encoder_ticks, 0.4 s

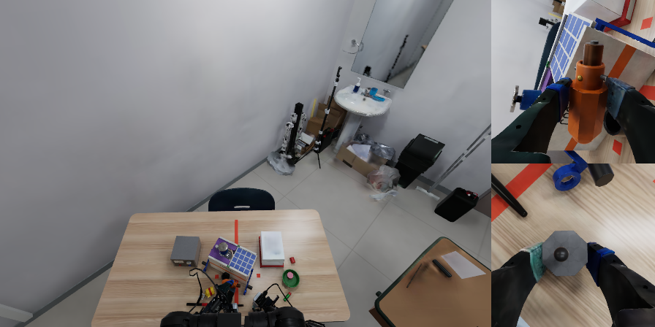R joints -9 48 -59 89 27 -8 2, 156 -98 29, 51 49 -71, 70 -72 0, 32. L joints 2 -37 65 91 44 30 8, 214 14 128, 76 -62 -22, -42 -21 -88, 30. Camera -86 -20 1222, 70 -3 -71, -3 -100 2
1950,2594,1374,3056,2357,1953,2069,32,2070,1622,2790,3079,2546,2386,2138,30

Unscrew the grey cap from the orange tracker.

1949,2595,1373,3055,2353,1958,2069,0,2074,1623,2787,3079,2548,2384,2136,0
